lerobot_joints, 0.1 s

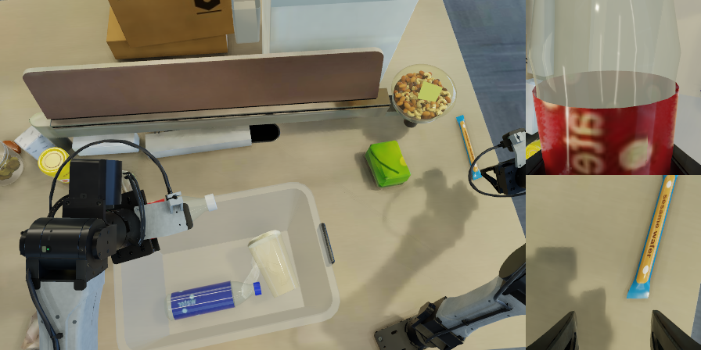R joints -61 104 80 -48 -30 -56, 269 -619 115, 56 1 -83, 1 -100 -1, 47. L joints -21 109 134 -93 4 73, 360 159 300, 32 -19 -93, -94 5 -34, 54. Camera 112 30 951, 37 -14 -92, -35 -94 0
{"right_j1.pos": -60.8, "right_j2.pos": 104.3, "right_j3.pos": 79.9, "right_j4.pos": -47.6, "right_j5.pos": -29.8, "right_j6.pos": -56.0, "right_grip.pos": 48, "left_j1.pos": -21.2, "left_j2.pos": 108.9, "left_j3.pos": 134.0, "left_j4.pos": -93.4, "left_j5.pos": 3.6, "left_j6.pos": 72.6, "left_grip.pos": 55}

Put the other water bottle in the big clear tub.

{"right_j1.pos": -60.8, "right_j2.pos": 104.3, "right_j3.pos": 79.9, "right_j4.pos": -47.6, "right_j5.pos": -29.8, "right_j6.pos": -56.0, "right_grip.pos": 49, "left_j1.pos": -26.1, "left_j2.pos": 103.9, "left_j3.pos": 128.3, "left_j4.pos": -90.3, "left_j5.pos": 0.5, "left_j6.pos": 68.5, "left_grip.pos": 14}
